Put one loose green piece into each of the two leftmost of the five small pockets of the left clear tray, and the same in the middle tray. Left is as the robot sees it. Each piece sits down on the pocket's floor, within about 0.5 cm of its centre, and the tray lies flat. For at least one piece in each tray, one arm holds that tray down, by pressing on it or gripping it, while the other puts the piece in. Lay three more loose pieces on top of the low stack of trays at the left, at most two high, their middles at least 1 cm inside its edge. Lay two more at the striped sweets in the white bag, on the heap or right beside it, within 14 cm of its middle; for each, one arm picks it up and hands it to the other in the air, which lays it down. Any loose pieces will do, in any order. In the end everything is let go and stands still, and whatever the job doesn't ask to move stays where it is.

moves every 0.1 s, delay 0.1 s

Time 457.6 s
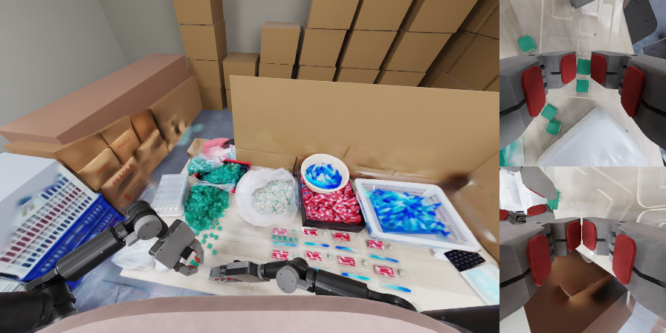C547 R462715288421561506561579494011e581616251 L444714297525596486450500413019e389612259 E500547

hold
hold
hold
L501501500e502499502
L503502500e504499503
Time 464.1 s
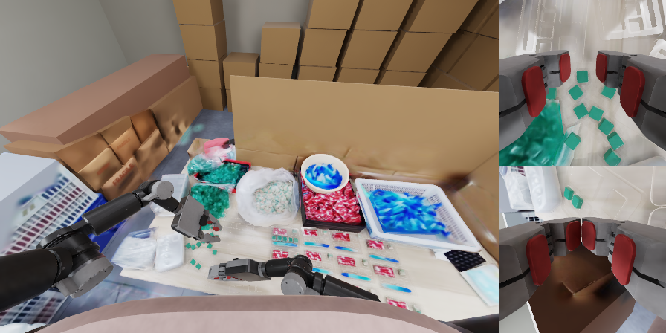C547 R462707288422562506562579495011e584618245 L463710331548588497493500400038e399597281 E500547

L500507500
L500506500500499500507
L500507500e503500500
L500507500
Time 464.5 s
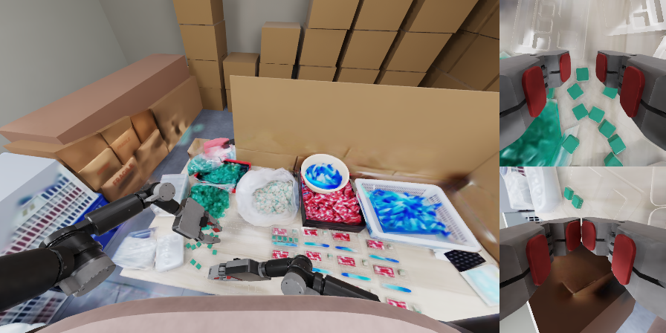C547 R462707288422562505562579495011e584618245 L463714330548588497494500400038e400596281 E500547

L500506501
L500506500500500500506
L501505500e506495503
L501504500
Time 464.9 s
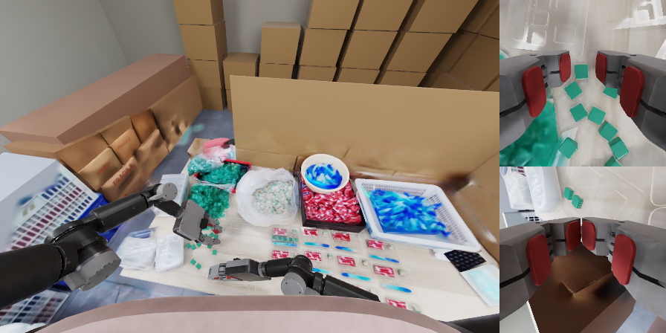C547 R462707288422562506562579495011e584618245 L463717330548588497494500400037e404594283 E500547

L500503501500500500496
L500502501
L500502500499500500506
hold
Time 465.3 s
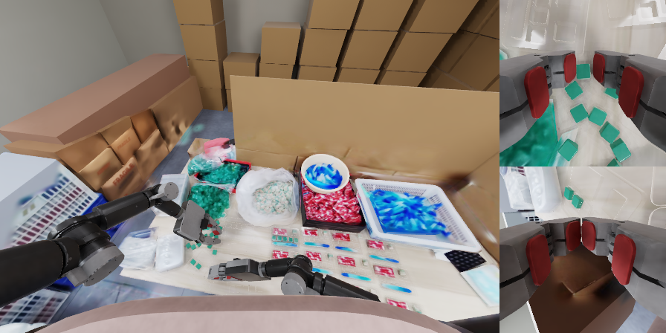C547 R462706288422562506562579495011e584619245 L463718331548588498494500400029e406592285 E500547

R500502500e499496503 L500502501
Re498493503 L501501500
Re498493502 L500501500500500500492
Re498493502 L500501500500500500493
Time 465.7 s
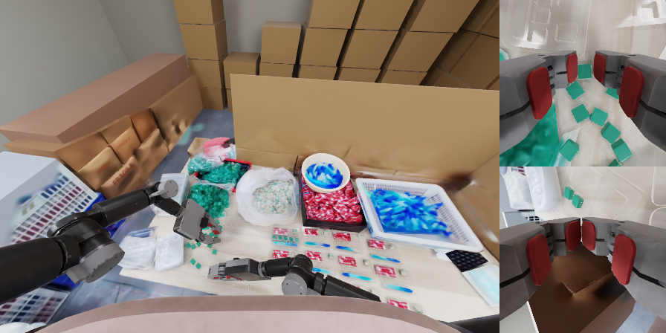C547 R459709291422562506562579495011e581622248 L460720335548588497494500400026e403594289 E500547

Re498492502
Re498492502 L500502499
Re498492502 L500501500
Re498492502
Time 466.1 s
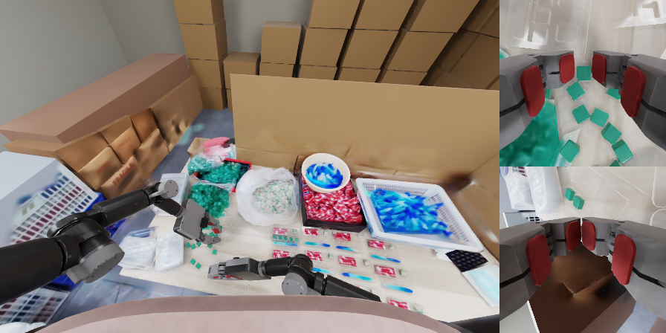C547 R459708292421562506561579494011e581622248 L460720335548588498494500400022e403594289 E500547

Re497492502 L501499500
Re497491502 L501498500
Re498492502 L500492500
Re496481508 L500487500
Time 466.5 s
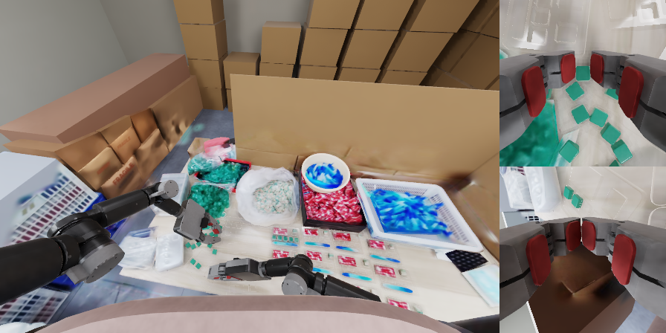C547 R459709291422562506562579495011e581621248 L460720335548588497494500400022e403593289 E500547

L503482504500497500500
L506479507500495500500
R501502501 L506481506500495500500
R502505502 L505485505500495500500
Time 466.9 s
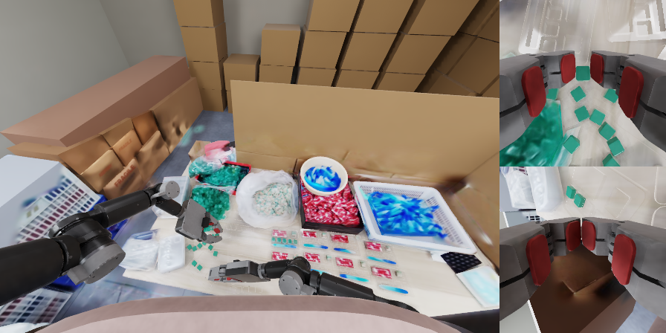C547 R458714289421561506561579494011e579619249 L462719335548588499498500400022e404592288 E500547

R504507504 L502492503500497500500
R505508506e499500503 L501497501
R504510504e499503501
R502510500 L502498501e492512495
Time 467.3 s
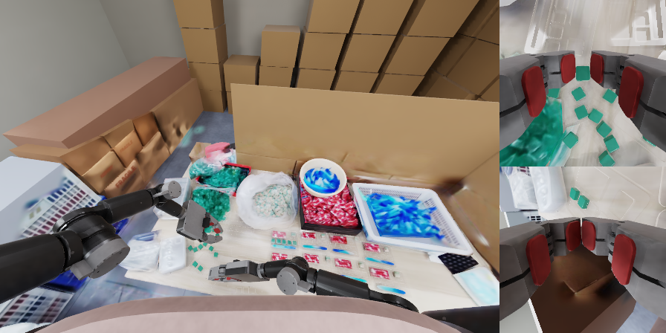C546 R460717293421561506561579495011e580619255 L464721337548588501502500400022e409590292 E500547

R503509496 Le488515493
R504505495e503506495 L498501498
R503506495e505512492
R501507497 L498503500e490516494
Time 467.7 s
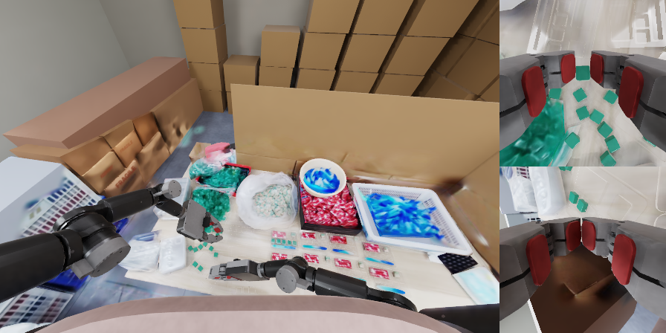C546 R460719294421562507561579494011e579619256 L464721338548588501502500400022e409590292 E500547

R501504496 Le488517492
R500499496e504507494 L506494504
R500501496e506511492 L505495505
R500504498 L503498506e489516494
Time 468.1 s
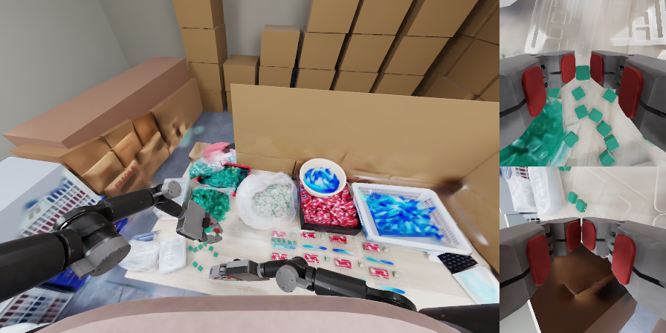C546 R460719294421562507561579494011e579619256 L463721337547588501502500400022e409590292 E500547

R500502498 L505498503e488517492
R500497499e505507493 L508493505503501498500
Re506511491 L506494506
R500503499 L502499501e487520492
